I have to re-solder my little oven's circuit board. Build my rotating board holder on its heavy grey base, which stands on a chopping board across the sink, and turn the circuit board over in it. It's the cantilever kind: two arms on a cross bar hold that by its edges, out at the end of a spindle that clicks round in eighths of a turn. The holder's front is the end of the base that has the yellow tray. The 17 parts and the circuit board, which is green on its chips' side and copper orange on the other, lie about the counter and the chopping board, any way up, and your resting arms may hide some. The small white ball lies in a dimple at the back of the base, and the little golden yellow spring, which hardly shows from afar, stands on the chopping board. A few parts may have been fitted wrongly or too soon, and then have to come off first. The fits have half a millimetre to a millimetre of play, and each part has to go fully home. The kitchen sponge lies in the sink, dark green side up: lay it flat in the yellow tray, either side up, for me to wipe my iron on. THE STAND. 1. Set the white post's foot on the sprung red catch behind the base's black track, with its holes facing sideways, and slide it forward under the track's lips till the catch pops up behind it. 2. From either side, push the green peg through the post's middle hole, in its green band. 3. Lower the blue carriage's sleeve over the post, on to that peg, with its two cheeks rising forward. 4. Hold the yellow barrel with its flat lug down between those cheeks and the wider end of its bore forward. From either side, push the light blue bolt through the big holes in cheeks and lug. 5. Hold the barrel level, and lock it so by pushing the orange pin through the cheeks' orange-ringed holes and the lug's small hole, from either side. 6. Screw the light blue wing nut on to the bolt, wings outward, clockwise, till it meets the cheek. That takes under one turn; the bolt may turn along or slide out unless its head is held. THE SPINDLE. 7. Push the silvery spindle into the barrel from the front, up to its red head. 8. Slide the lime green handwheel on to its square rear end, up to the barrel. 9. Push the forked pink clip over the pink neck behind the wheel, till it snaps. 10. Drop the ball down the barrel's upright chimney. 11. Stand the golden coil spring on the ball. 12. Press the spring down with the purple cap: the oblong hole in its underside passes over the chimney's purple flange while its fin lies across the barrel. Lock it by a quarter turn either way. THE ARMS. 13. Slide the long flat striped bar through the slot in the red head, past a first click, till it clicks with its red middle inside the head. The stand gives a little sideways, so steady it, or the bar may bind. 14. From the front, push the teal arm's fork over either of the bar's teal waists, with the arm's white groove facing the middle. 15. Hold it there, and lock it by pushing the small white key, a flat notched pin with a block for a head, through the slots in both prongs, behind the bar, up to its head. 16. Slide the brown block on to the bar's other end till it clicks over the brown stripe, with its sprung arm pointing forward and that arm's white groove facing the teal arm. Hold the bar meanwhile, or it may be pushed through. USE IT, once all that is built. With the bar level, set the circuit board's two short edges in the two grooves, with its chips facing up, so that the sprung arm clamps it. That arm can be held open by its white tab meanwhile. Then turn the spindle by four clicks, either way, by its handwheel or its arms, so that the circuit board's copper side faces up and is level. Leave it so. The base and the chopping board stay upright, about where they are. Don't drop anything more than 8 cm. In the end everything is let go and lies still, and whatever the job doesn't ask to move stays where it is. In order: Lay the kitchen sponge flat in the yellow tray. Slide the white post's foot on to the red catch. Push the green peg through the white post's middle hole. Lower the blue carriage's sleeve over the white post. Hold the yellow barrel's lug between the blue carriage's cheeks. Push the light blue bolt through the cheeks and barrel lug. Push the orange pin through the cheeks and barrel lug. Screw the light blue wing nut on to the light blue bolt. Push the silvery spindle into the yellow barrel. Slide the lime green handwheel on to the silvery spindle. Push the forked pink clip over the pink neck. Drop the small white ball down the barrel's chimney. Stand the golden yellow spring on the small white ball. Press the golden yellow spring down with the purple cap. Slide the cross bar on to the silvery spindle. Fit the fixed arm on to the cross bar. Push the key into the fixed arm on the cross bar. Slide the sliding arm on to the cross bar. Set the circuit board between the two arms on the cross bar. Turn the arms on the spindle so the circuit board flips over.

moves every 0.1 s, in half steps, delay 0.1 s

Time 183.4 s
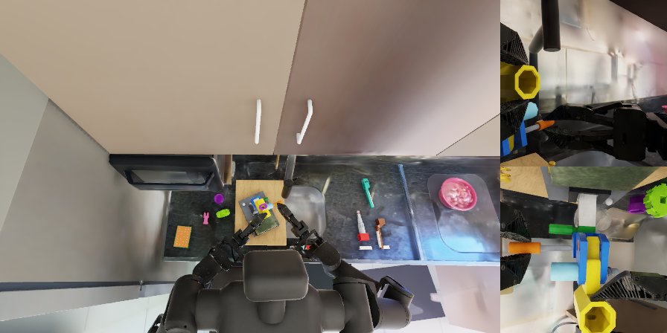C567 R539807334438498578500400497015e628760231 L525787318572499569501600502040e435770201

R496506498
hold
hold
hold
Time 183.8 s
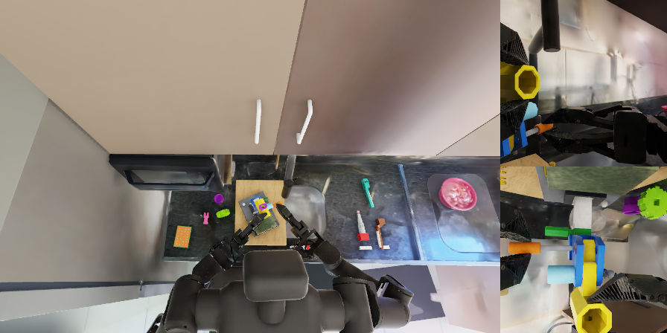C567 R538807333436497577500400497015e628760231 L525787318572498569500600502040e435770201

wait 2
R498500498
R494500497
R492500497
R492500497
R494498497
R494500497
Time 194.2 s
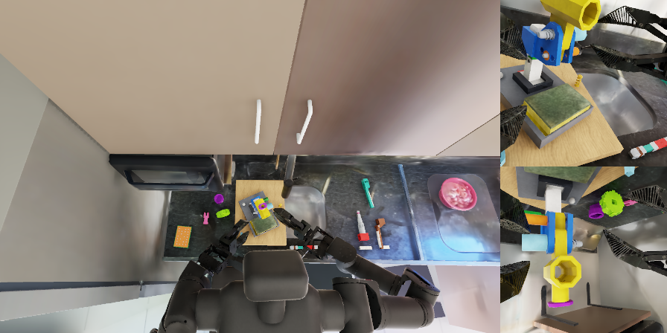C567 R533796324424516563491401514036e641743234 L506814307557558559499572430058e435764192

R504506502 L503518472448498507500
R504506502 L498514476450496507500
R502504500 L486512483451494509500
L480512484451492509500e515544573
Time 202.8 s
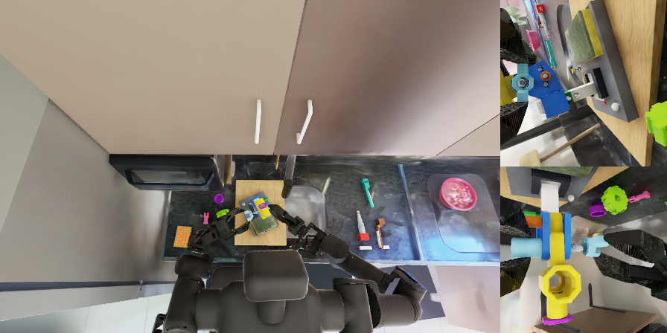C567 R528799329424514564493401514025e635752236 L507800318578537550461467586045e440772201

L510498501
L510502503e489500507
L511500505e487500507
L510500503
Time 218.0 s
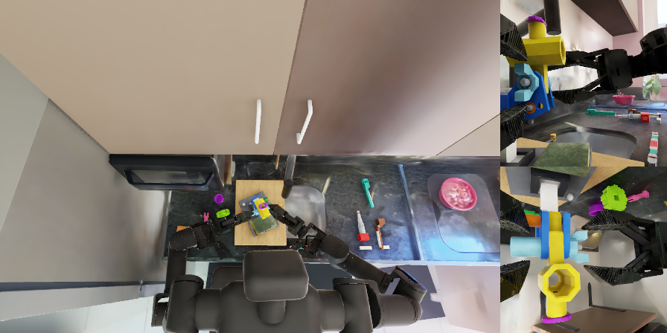C567 R527799329424514564494401514034e635752235 L513799320592499539500600503056e438779224

hold
hold
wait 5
R511498491 L481500492504496500500
R520496484 L464502485508490499500
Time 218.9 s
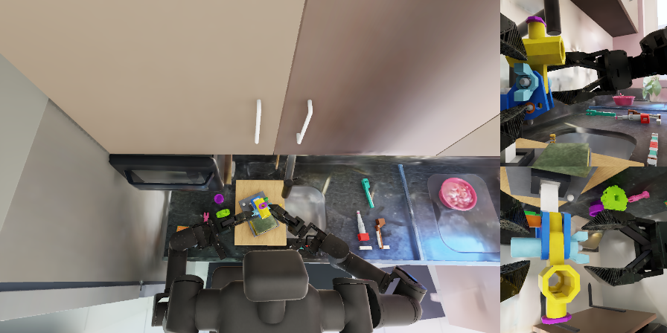C567 R528799329424514564494401514034e636750235 L512798320592497540501600505056e438778221

R540496474498498498500 L453512477506482503500
R553498471497494494500 L453514471507478505500e484472417
R584506473492484483505 L468522477490474521509e493470412
R604512479489476473505 L484534482473476535509
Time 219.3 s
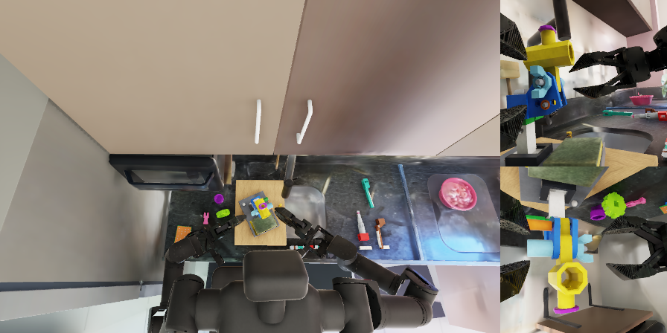C567 R536798324422517560491402516035e641742235 L505800318586500552496600508057e437775212

R630514491492472459508 L485528491472478539511
R638518492495470452506 L476530502474478543507
R641516488501474450506 L467534511479480546508e487482473
R641516482507478447500 L461536514481482548506e473484491
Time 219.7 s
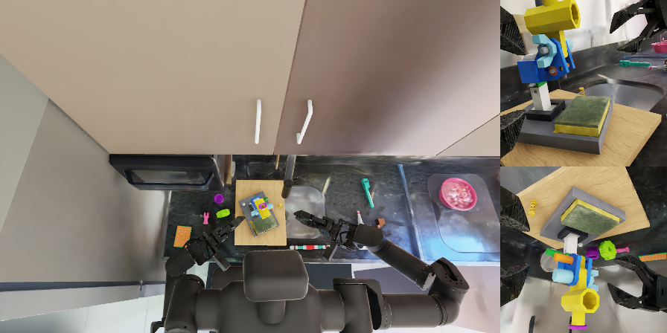C567 R560802319420542542462409517042e649719239 L500808318571535562467593485068e441772201

R636520468511482445505 L449548509485486550509
R633520461515486446500 L435552515491486549506
R625526445517490446505e480368516 L411556515502486542506
R625530439519492446500e476388517 L403550512513488531500e468474477
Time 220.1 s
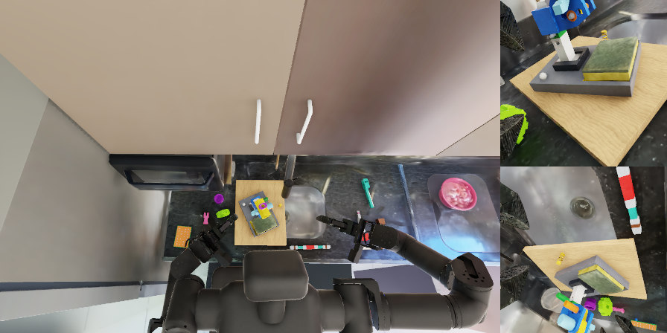C567 R590806315439567542426433501048e649694241 L485820322543562566437573473077e437769199

R619538428519496450505 L413544497514490517500e461464470
R620542430523500451500 L438536484511496507500
R616546430528504455500 L468522485
R612550432532506459500 L483512492
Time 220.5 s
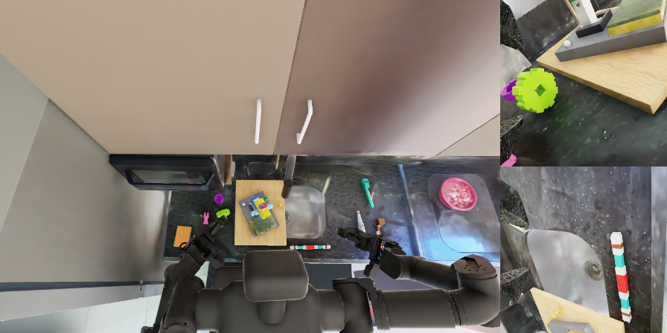C567 R615812304465575557407465489052e647686240 L472826321535559573433570475079e433765195

R610560433533512465500 L496502498
R606568435535514468500 L496500498
R591568443534514475500
R575566448530512481500
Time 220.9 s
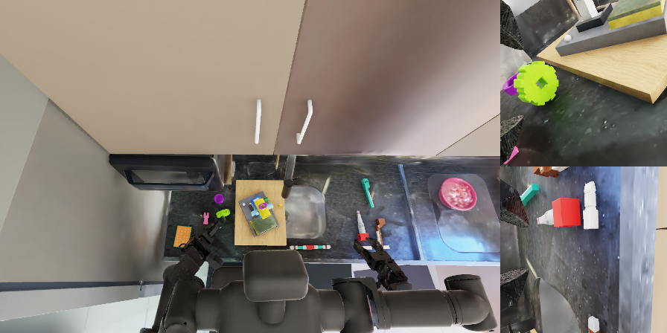C567 R638822295489562578401492492052e650703235 L472827321535559573433570475079e433765195

R549550465521508488500
R525538473511506493500
R509516489506502497500
R499508492
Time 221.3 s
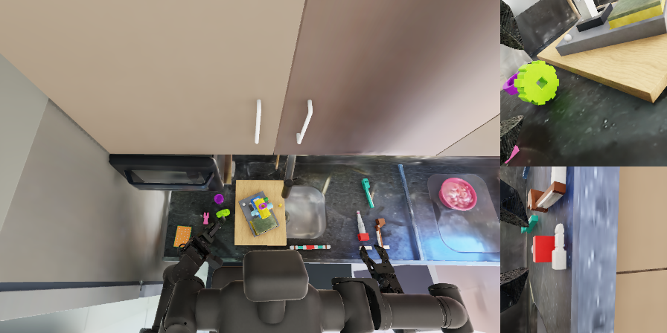C567 R646829290497553585400500497052e649719229 L472826321535559573433570475079e433765194

hold
hold
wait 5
R498512520 L508514517
R496524541 L516528535500502500500
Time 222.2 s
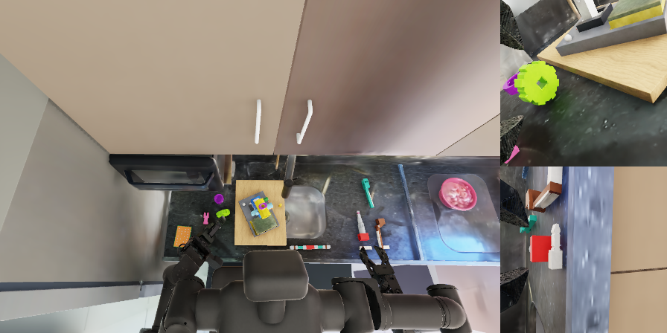C567 R645831290496554584400499496052e649721229 L471827322534559573432569475079e433766196

R497522549 L522530538
R498518544 L522524534
R501516534 L519518528
R501512532 L517514526e495512529
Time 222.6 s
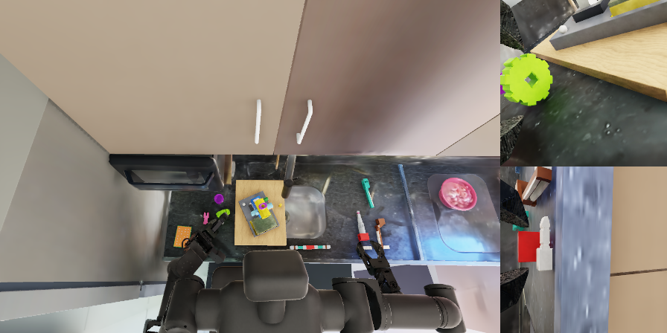C567 R645835298496554584400499496052e648724230 L475833328535560572432569475079e434770202

R502506518 L512508515e492506519
R501500510 L506504503
R502500504500500500460 L502502502500502498460
R502500504500500500460 L502502502500502500460
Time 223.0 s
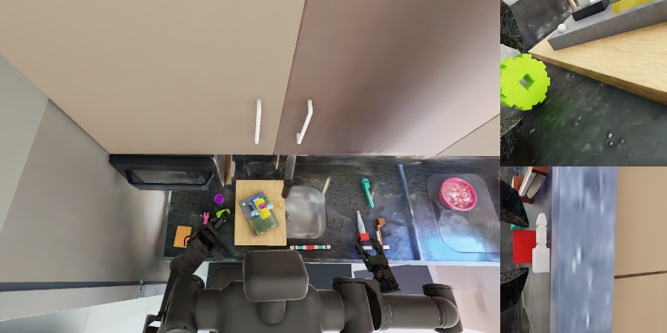C567 R645836300496553584400499496045e648726230 L476834330536559572433570476074e433771204

R502498504500500500460 L502502500500500500460
R502498504500500498462 L502500500500500500460
R502500504500500498462 L502500500500500500460
R500500502500500500462 L502500500500500500460
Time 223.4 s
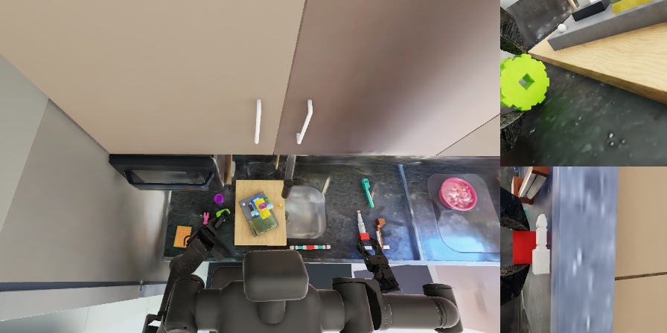C567 R645836300496554584400500496040e648725230 L476834330536559572433570476066e433771204

hold
hold
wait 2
R500484500 L500478500
R500470500 L500456500
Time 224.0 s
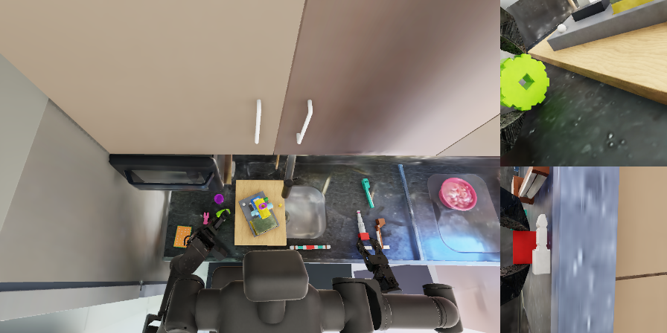C567 R645836300496554584400499496040e648724230 L476834330536559572433570476066e433771204

R498452500 L500430498502500498490
R496440498498500502490 L499420494504498496490
R468438499489498513490 L515404468502492482490
R440440502482498524490 L530396441501486466490e508456421
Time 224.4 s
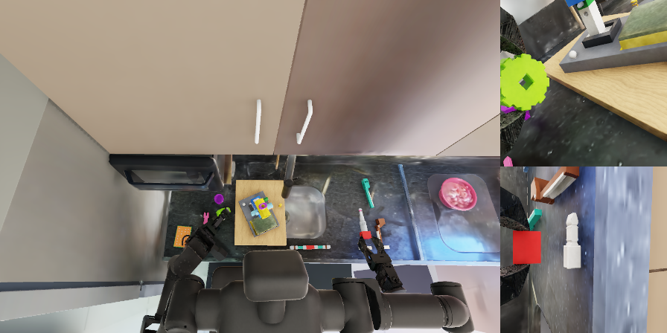C567 R642825300494556583400495496040e650712233 L478817328538557573438574475066e433768200

R408442507477498534490 L537400450484484461490e509472449
R394442509476498541490 L541408472468484463490
R384440508479498546490 L550414535464488482490
R384442504481500548490 L558428579464494498490e515586665
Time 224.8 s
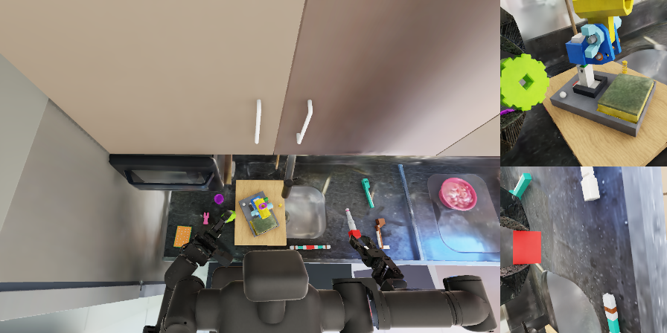C567 R622815300476565572406466499040e650695237 L486802321542564565459577451066e436769201

R383444496487502550490 L581434608489502513490e519578691
R383446492489502549490e492470519 L594444615513508525490
R383452480491502551490e495490515 L595464589525512528490
R383454472495502553490 L590464573537512526490e522512582
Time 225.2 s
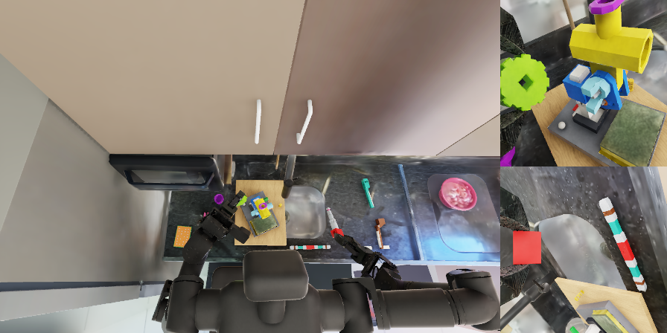C567 R598804299454558567424435504040e649689238 L501793341532569565447570452066e441780227

R384460461497504553490 L569478543532510521490e501502546
R383460459501504554490 L551486523524508516490
R385462457503502554490 L523494512511504507490
R385464455503500552490 L511496505
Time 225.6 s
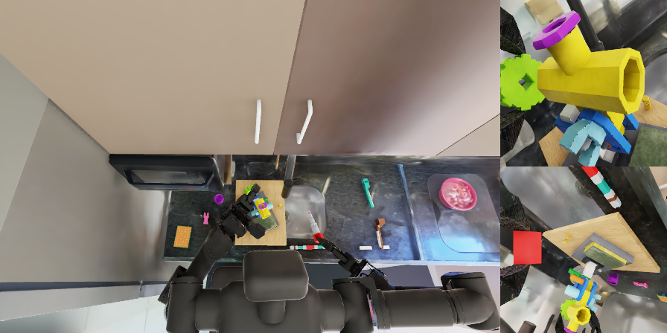C567 R575796292437536568454412504040e650697237 L511790347528561574437570467066e443781235

R383464455501496550490 L500496504e483496512
R381464456501494548490 L498498502e479494510
R388468465500494542490 L498498502
R393472471496492539490
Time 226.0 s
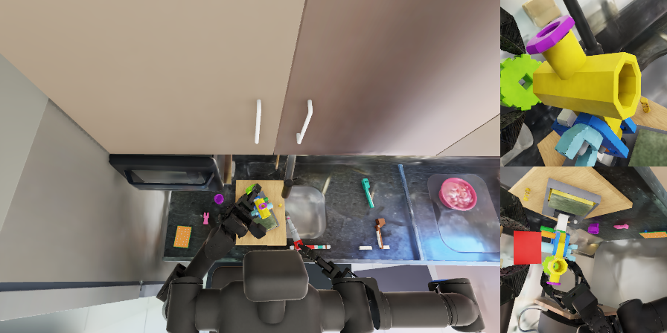C567 R552789284426513566484401502040e650712233 L512790347528561574437570467066e441780237

R416478486497494528490 L498498502
R440482504498496518490
R467490511499498508490
R485494514 Le485496508
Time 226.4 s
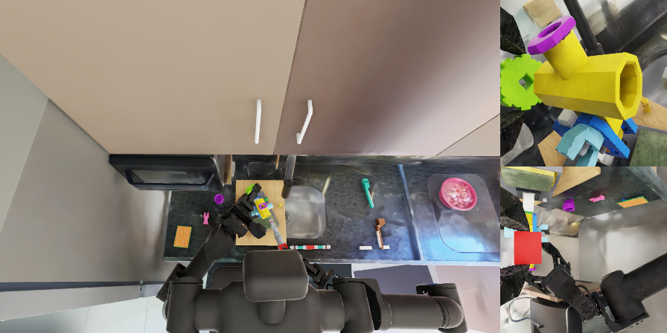C567 R539786282422505563498400505040e649722231 L511790347528561574437570467066e441780237

R495496509 Le487496507
R496496504
hold
hold
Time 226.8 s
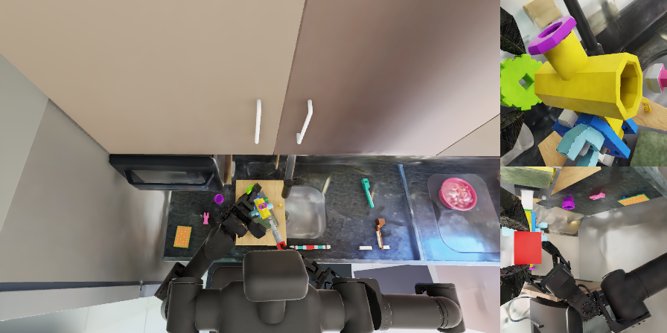C567 R539786283422504563498400504040e649723231 L511790347528561574437570467066e440780238

hold
R498500500502496502490
R498502498502494502490
R498504502504494502490
R496502502504492504490
R493502513504494504490
